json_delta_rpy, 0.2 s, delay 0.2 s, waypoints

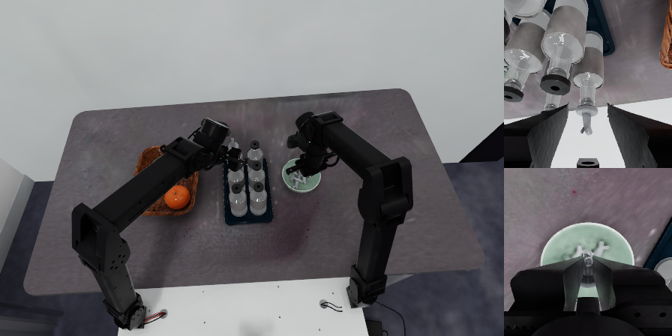R 356 -224 94, -3 2 -100, -32 95 3, 9. L 403 30 180, 52 -27 -81, 41 91 -4, 45. Camera -93 -15 920, 51 -3 -86, -9 -100 -1

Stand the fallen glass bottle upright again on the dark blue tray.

{"right": {"position": {"x": 3.5, "y": 7.2, "z": 15.9}, "rotation": {"roll": 5.1, "pitch": 0.1, "yaw": -11.6}, "grip": 0.00}, "left": {"position": {"x": -40.8, "y": 25.4, "z": 34.9}, "rotation": {"roll": -8.1, "pitch": -7.9, "yaw": -8.3}, "grip": 0.57}}
